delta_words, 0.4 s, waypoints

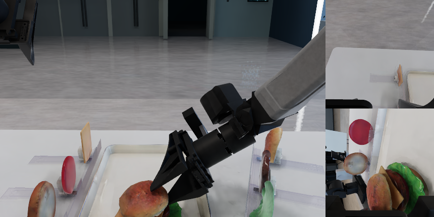R 0 333 450, -85 52 -5, 51 85 16, 42. L -302 117 590, -1 65 76, 100 0 2, 73. Camera 413, 0 35 94, 100 0 0

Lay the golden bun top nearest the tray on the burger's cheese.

R right 29 up 58 away 3 tipaway 2 ccw 1 tipright 3 open 1 L right 0 tipaway 0
